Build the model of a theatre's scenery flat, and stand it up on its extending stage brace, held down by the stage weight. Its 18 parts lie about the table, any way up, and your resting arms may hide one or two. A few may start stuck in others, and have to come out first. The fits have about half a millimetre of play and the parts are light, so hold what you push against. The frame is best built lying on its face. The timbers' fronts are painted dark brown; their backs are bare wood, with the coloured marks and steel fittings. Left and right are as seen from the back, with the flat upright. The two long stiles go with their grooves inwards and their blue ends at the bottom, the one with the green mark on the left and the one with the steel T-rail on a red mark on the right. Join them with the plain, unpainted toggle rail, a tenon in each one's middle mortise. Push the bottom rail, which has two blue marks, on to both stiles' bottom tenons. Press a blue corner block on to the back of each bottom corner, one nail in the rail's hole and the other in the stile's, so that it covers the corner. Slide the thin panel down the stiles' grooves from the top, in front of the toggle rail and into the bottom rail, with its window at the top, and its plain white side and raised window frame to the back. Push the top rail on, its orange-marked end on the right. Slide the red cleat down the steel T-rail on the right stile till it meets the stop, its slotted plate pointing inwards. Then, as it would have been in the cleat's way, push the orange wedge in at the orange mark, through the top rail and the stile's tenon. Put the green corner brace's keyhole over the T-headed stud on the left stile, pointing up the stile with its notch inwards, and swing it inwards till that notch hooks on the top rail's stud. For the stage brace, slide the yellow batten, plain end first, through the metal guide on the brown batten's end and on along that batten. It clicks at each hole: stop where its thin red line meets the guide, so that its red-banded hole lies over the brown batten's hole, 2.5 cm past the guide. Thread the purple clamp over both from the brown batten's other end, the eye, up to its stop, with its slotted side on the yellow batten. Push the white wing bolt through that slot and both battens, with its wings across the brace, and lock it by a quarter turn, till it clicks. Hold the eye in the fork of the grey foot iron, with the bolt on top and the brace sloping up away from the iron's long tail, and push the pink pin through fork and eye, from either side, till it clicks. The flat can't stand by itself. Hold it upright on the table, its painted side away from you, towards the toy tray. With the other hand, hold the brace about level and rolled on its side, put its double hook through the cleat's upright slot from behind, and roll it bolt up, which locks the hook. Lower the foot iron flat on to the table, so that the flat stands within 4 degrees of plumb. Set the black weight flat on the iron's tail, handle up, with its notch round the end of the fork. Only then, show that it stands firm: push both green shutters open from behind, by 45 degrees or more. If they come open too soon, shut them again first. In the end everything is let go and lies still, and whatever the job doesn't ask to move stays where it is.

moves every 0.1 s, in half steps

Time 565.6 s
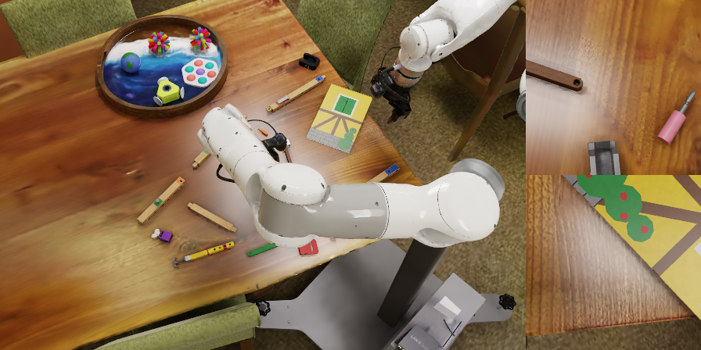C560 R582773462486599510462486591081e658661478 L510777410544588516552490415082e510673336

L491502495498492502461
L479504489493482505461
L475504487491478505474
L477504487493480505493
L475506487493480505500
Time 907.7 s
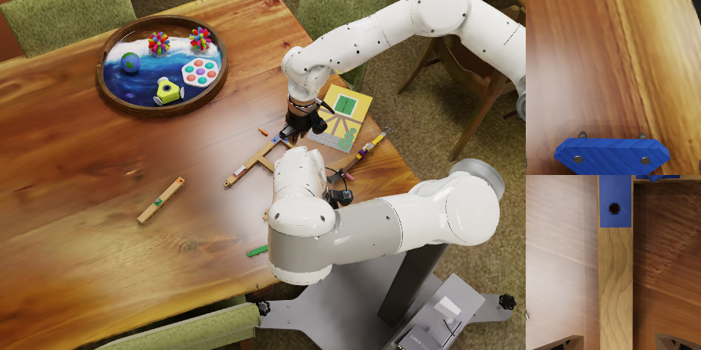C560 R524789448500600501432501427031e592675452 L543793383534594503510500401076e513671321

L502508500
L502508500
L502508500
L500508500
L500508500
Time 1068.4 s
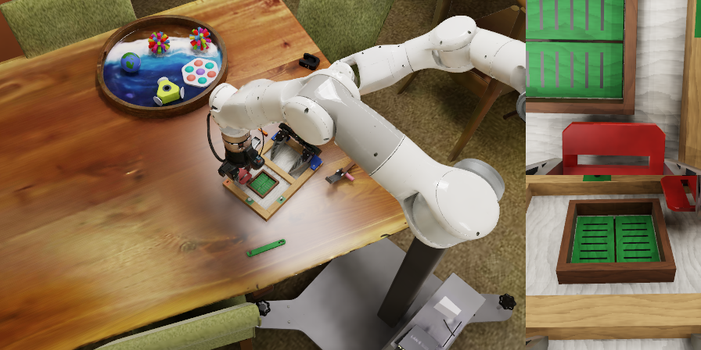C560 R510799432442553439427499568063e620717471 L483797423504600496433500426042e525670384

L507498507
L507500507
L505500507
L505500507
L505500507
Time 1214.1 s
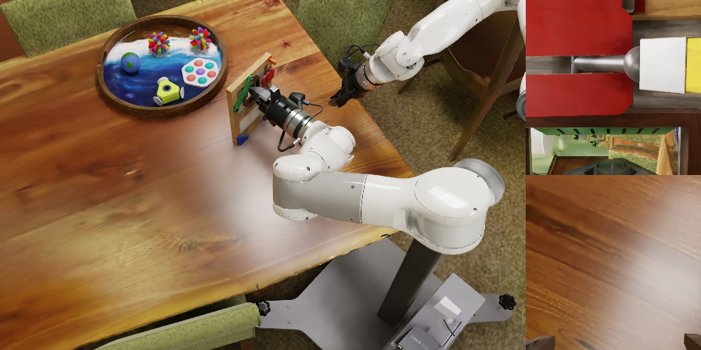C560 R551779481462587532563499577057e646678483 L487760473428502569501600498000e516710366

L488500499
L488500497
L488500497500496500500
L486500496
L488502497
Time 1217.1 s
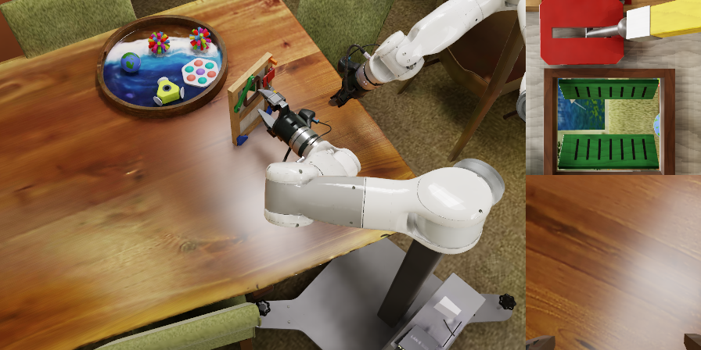C560 R551779481462587532563499577057e646678483 L495760462436502577500600498081e512704358

L507500493
L505500495
L507498495500502500500
L505500495
L505500495500504500500
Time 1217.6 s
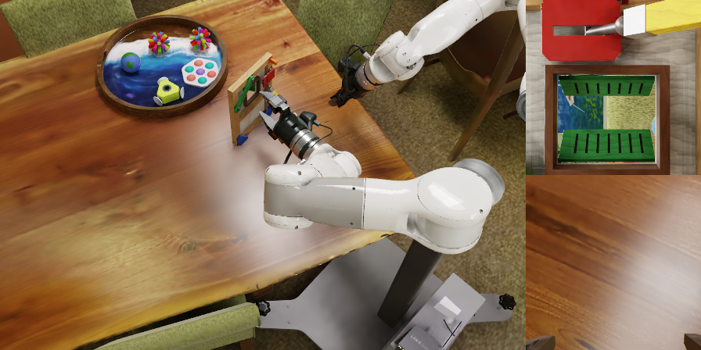C560 R551779481462587532563499577057e646678483 L496760460437502578501600498081e511703357

L505498495
L505500493
L507500495e498508484
L507500495500504500500e498508482
L505504493
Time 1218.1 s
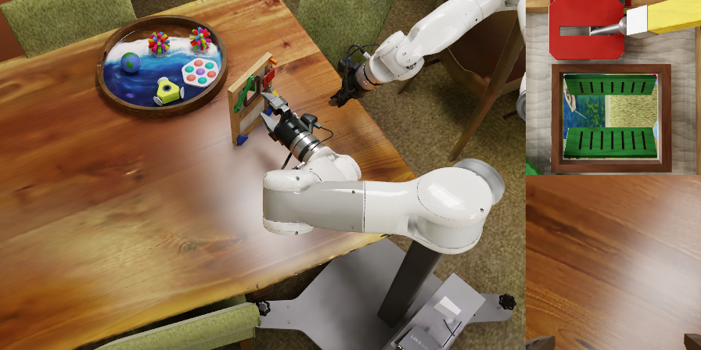C560 R551779481462587532563499577057e646678483 L497760459439502579500600498081e511703354

L505502493
L507502493
L507500495500502500500
L507502493
L507502493500504500500
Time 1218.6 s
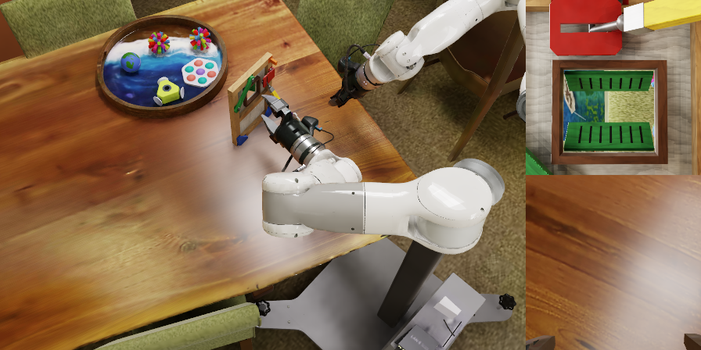C560 R551779481462587532563499577057e646678483 L497760457440502580500600498081e511703353

L507500495
L505500495
L505500495
L505500495500504500500e498504482
L505500495e498504480
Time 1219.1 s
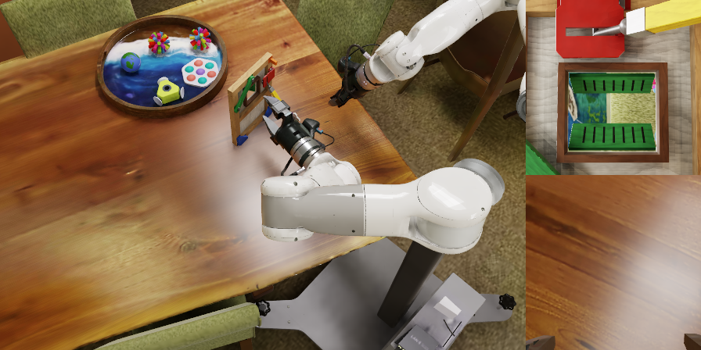C560 R551779481462587532563499577057e646678483 L498760456442501581500600498081e510703350

L505502493
L507500495
L507500495500502498500
L504500497
L504500498
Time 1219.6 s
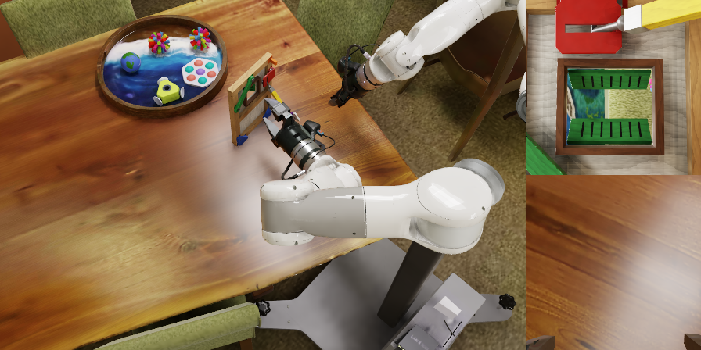C560 R551779481462587532563499577057e646678483 L499760454442502582500600498081e510703349

hold
hold
hold
hold
hold
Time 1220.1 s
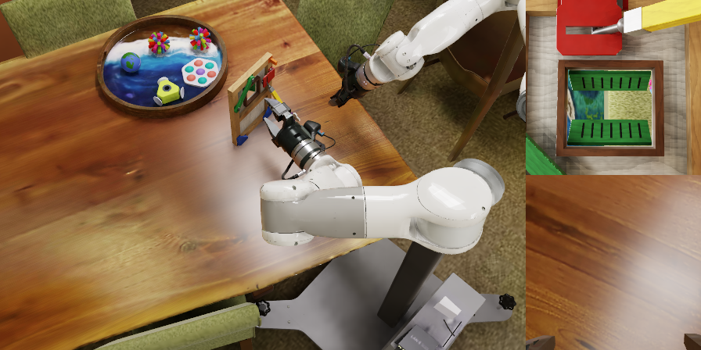C560 R551779481462587532563499577057e646678483 L499760454442502582501600498081e510703348

hold
hold
hold
hold
hold
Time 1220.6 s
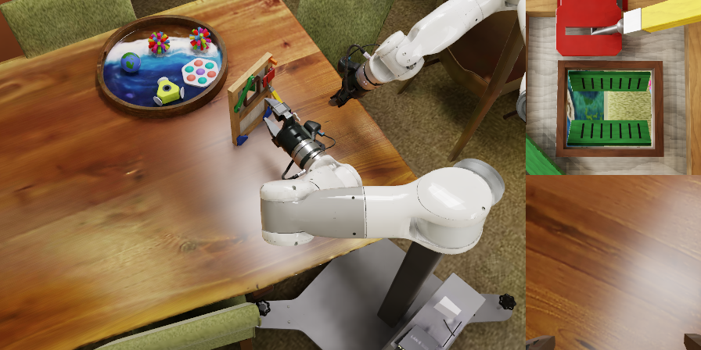C560 R551779481462587532563499577057e646678483 L499760454443502582501600498081e510703348

hold
hold
hold
hold
hold
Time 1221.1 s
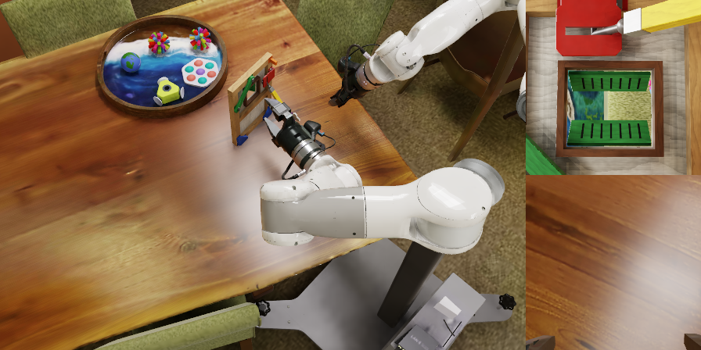C560 R551779481462587532563499577057e646678483 L499760454443502582501600498081e510703348

done
